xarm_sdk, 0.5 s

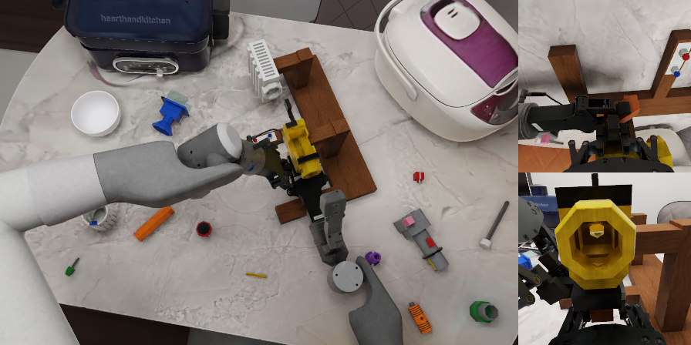R 487 -7 92, 88 47 0, 47 -88 0, 31. L 452 24 141, 24 -44 -87, 88 47 1, 19. Camera 178 29 949, 30 5 -95, 16 -99 0
right.set_servo_cartesian([486.6, -7.0, 92.2, -159.0, -89.7, 7.3])
right.set_gripper_position(371)
left.set_servo_cartesian([452.3, 24.0, 141.4, 179.4, 30.0, 118.0])
left.set_gripper_position(235)

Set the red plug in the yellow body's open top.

right.set_servo_cartesian([463.8, -17.0, 91.7, -186.1, -89.4, 35.0])
right.set_gripper_position(370)
left.set_servo_cartesian([441.5, 116.0, 172.4, 179.3, 30.1, 118.3])
left.set_gripper_position(234)
